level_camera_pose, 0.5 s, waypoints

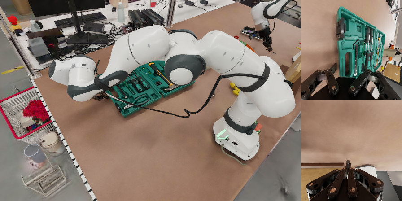R 987 690 1162, 54 69 -48, 66 0 75, 4. L -150 715 650, 57 72 39, 59 -69 41, 87. Camera 757, 6 76 64, 100 -8 0
R747673541554569452566500575004 L463679413557572539559431541087

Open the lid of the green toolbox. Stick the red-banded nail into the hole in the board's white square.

R743668535554569452566500575000 L459676411557572539559431541087
